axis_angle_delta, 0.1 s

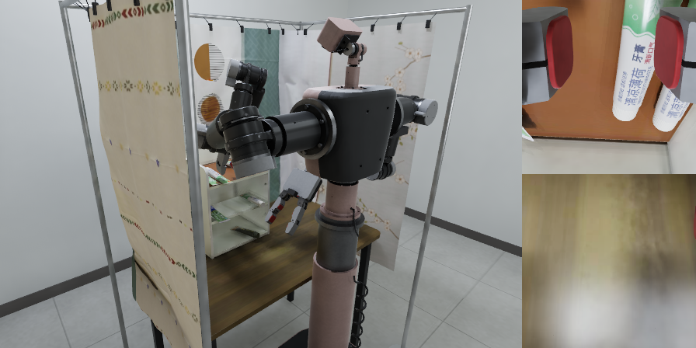R 297 3 121, 0 66 -75, 100 1 1, 106. L 451 149 370, 49 3 -87, -5 100 0, 51. Camera -596 848 805, 72 -60 -34, -64 -77 0

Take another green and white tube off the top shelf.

right position: -0.2 -0.1 -0.2; gripper: 10.6
left position: 1.4 0.3 0.0; rotation: 0.09 -0.91 -0.40 1.3; gripper: 5.2
